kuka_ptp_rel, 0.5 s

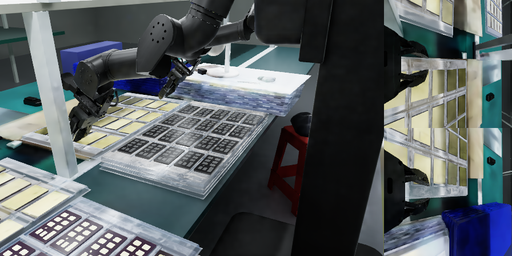R joints -21 -19 12 -62 -25 41 -3, 548 -335 36, 57 -2 -82, -3 -100 0, 42. L joints -24 14 -18 -62 27 43 10, 569 238 38, 58 -2 -82, -3 -100 0, 41. Camera -225 979 516, 40 -83 -39, -90 -43 0

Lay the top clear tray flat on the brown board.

R: PTP_REL {A1 -0.62, A2 0.42, A3 0.35, A4 2.36, A5 0.56, A6 -1.81, A7 0.59}
R: GRIP(0.0)
L: PTP_REL {A1 -0.92, A2 0.16, A3 -1.71, A4 2.71, A5 1.21, A6 -2.31, A7 0.11}
L: GRIP(0.0)
